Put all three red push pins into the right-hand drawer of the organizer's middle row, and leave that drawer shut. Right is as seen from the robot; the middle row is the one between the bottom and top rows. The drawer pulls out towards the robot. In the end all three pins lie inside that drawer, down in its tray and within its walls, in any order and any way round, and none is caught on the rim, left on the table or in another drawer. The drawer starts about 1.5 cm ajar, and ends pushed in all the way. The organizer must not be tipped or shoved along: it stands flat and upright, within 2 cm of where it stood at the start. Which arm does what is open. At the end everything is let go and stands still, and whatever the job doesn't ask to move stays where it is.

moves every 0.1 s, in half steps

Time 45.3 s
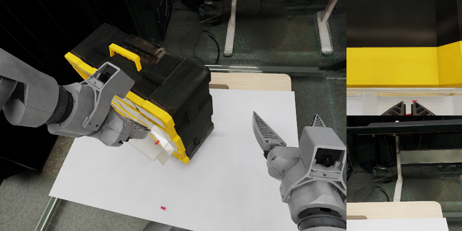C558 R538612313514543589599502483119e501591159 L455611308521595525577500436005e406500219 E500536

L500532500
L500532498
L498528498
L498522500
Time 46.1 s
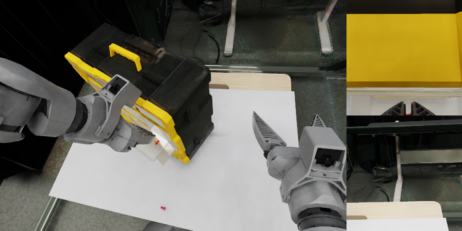C558 R538612313514543589599502483119e501591159 L456619308522595524577499436005e407504220 E500536

L496514501
L496510501e512504498
L494504501
L505490503
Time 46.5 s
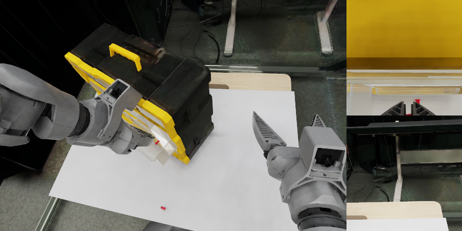C558 R538612313514543589599502483119e501591159 L454621308521595524577500436005e408505220 E500536

L504492501
L502496502
hold
hold
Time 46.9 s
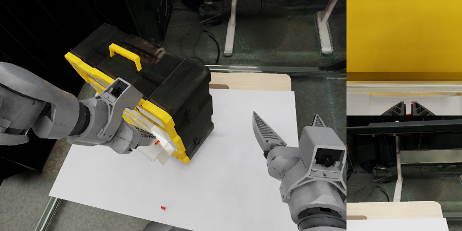C558 R538612313514543589599502483119e501591159 L455620308521595524577499436005e409505220 E500536

hold
hold
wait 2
L500500500500500502518
L500500500500500502518
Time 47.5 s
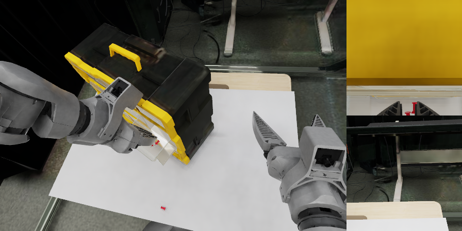C558 R538612313514543589599502483119e501591159 L455620308521595524577499436017e409505220 E500536

L498502498500500500510
hold
hold
L504498501
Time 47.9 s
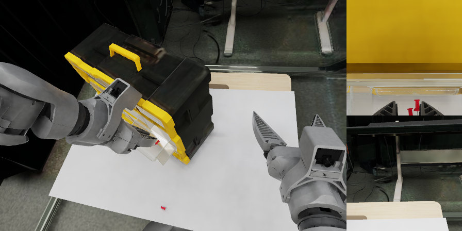C558 R538612313514543589599502483119e501591159 L454621308520595524577500436022e408504220 E500536

L504498501
L502474498
L499448496
L495414493
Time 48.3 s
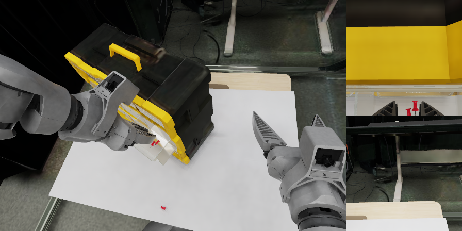C558 R538612313514543589599502483119e501591159 L455613308521595525577500436022e406500219 E500536

L492394491
L478408465500512500500
L467432437500524500500
L460466432500526500500
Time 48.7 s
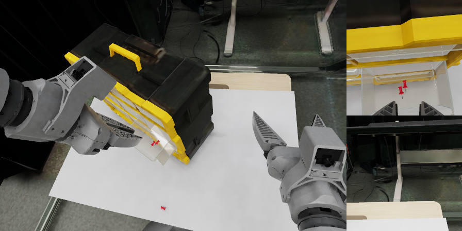C558 R538612313514543589599502483119e501591159 L452599300523595522571499429022e395489217 E500536

L459490440500524500500
L463504439500522500500
L472516442500526500500
L478528441498532500500
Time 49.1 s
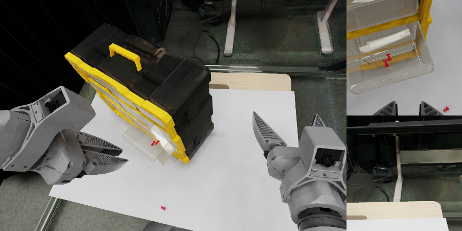C558 R538612313514543589599502483119e501591159 L444600286526595517554500416022e379485213 E500536

L489522457498522500500
L500530465498522502500
L504550465499532504500
L505540471496522503500
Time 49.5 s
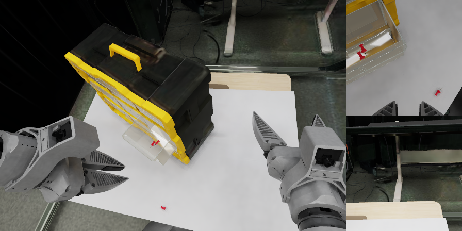C558 R538612313514543589599502483119e501591159 L444607280527596512538501407022e376486213 E500536

L512546474496520503500
L516562477497528507500
L514556475497522505500
L517556479497522505500
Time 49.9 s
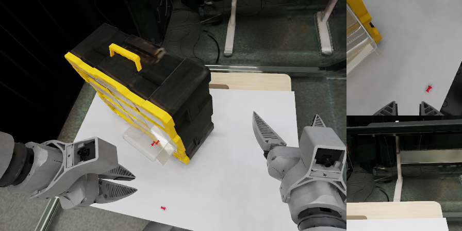C558 R538612313514543589599502483119e501591159 L447616276526596506523500403022e380490215 E500536

L516566477497528507500
L516556477497524505500
L516556477499524504500
L516566477499528506500
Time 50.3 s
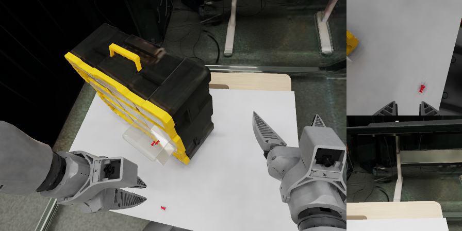C558 R538612313514543589599502483119e501591159 L450627273523597501504501400022e386495218 E500536

L514556475497522507500
L513558480499522506500e524540512
L511566482499526506500e524548512
L512566474497522505500
